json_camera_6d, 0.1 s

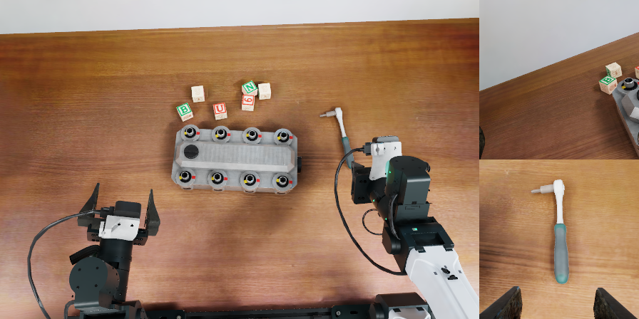R 263 13 827, -7 -47 88, 100 -8 3, 47. L -217 64 743, 1 -90 44, 95 15 27, 92. Camera 892, -1 -35 -94
{"right": {"position": [0.263, 0.013, 0.827], "rotation": [-0.059, -0.876, -0.478, 0.996, -0.083, 0.029], "gripper": 0.047}, "left": {"position": [-0.217, 0.064, 0.743], "rotation": [0.311, -0.413, -0.856, 0.950, 0.148, 0.274], "gripper": 0.092}}

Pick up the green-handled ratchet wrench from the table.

{"right": {"position": [0.263, -0.015, 0.856], "rotation": [-0.098, -0.917, -0.387, 0.992, -0.119, 0.032], "gripper": 0.046}, "left": {"position": [-0.217, 0.064, 0.743], "rotation": [0.311, -0.413, -0.856, 0.950, 0.148, 0.274], "gripper": 0.092}}
